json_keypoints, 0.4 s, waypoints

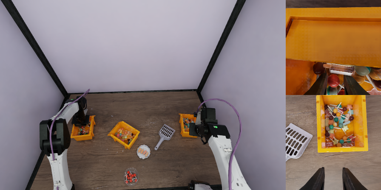R 289 -351 177, 48 -8 -87, -16 -99 0, 21. L 427 354 20, -4 16 -99, 8 -98 -16, 20. Camera -55 -30 873, 66 -5 -75, -5 -100 1
{"right": {"points": [231.2, -342.0, 282.4, 291.8, -330.7, 177.4, 285.4, -371.5, 177.4]}, "left": {"points": [432.3, 335.1, 138.8, 428.6, 334.4, 17.3, 425.4, 373.5, 23.6]}}

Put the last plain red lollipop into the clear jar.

{"right": {"points": [231.2, -341.9, 282.4, 291.8, -330.8, 177.4, 285.3, -371.8, 177.5]}, "left": {"points": [433.2, 336.3, 135.8, 428.5, 338.1, 14.6, 425.7, 372.4, 20.3]}}
